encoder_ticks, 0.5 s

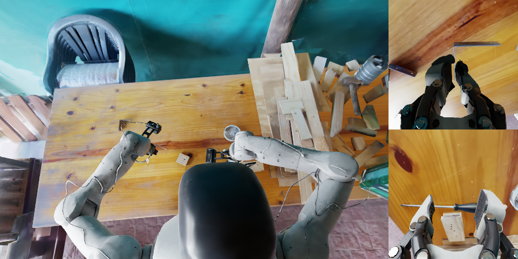R joints 2 -44 -15 -108 -16 -15 65, 359 -133 69, 2 18 -98, 99 -16 0, 66. L joints 36 -45 -32 -94 28 10 -76, 448 226 57, 19 -10 -98, -49 -87 0, 2. Camera 79 30 1180, 38 -2 -92, -8 -100 -2
2066,1550,1879,818,1864,1880,2784,66,2459,1539,1687,973,2367,2165,1183,2

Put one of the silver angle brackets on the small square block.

2075,1707,1876,767,1800,1718,2757,66,2429,1485,1774,895,2387,2331,1175,0
